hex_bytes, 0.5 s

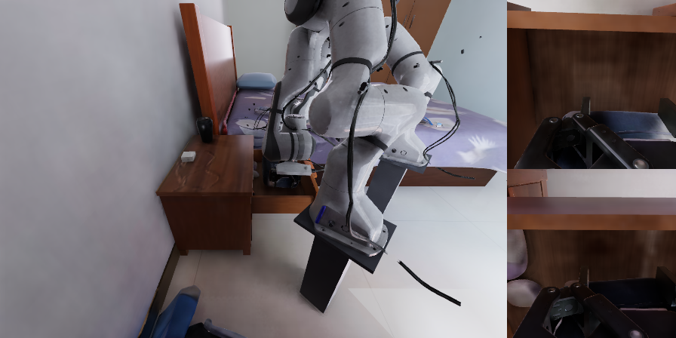R 147 579 1000, -1 99 -14, 100 1 -1, 75. L 139 574 712, -4 100 5, -100 -4 -1, 76. Camera 484, 0 55 83, 100 0 0

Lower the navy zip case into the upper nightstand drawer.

8648529FC7E581080F27F9157A4A218208497EE265
